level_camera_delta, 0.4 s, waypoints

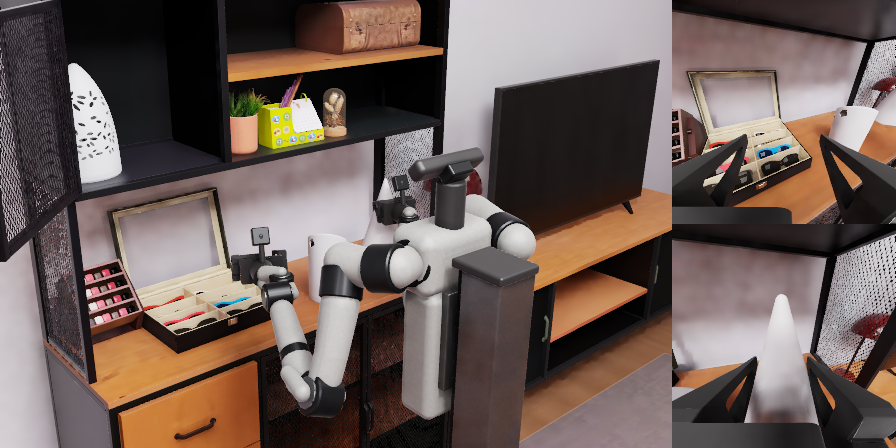R 143 726 2168, -43 0 90, 90 -2 43, 62. L -203 748 1810, -27 0 96, 96 -1 27, 89. Base. Camera 518, 0 34 94, 100 0 0

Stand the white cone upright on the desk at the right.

R490576516498500501459 L500500500500500500501
